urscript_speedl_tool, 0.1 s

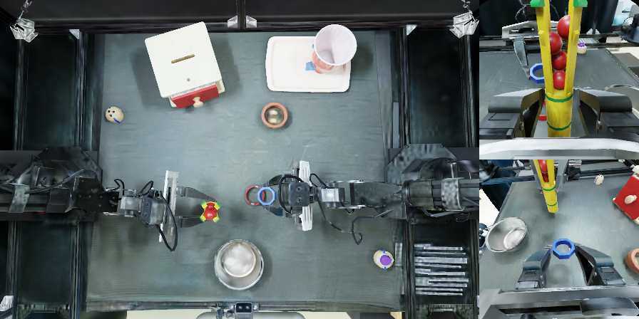R 51 765 -29, -84 54 -4, -2 5 100, 41. L -73 716 -55, 98 17 -9, -9 0 -100, 29. Camera 849, -1 100 8, 100 1 0

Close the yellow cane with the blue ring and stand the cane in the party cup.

speedl(in_tool([-0.017, -0.038, 0.135, 0.00, 0.60, -0.01]), a=5) # right
rq_move(255) # right
speedl(in_tool([0.000, 0.000, 0.000, 0.00, 0.00, 0.00]), a=5) # left
rq_move(255) # left
